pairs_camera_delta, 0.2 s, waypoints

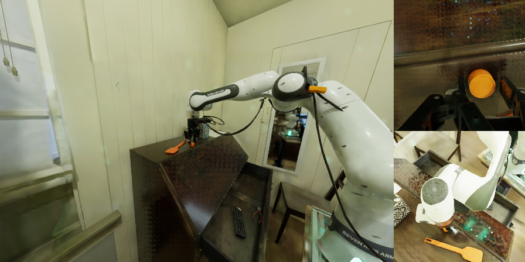R -32 80 775, -3 98 19, -67 12 -73, 46. Camera 642, 4 -98 -19

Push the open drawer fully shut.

position x=+6 y=-30 z=-6 rotation rx=+0.0 ry=+0.1 rz=+0.1 grip=+1
